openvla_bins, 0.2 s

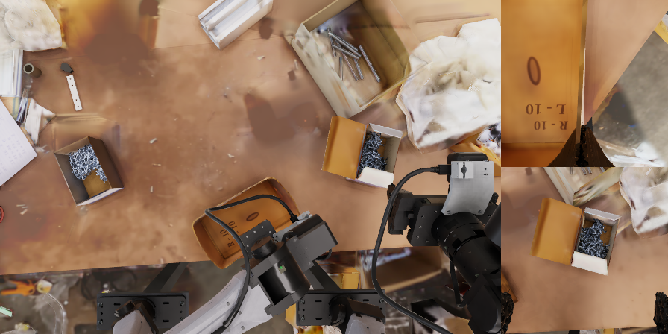R 264 39 555, -3 -45 89, 100 0 4, 94. L 25 159 731, -6 6 100, 51 86 -3, 2. Camera 857, 3 -4 -100

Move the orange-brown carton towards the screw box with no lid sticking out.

128 128 128 128 128 128 255 112 111 125 127 128 137 0
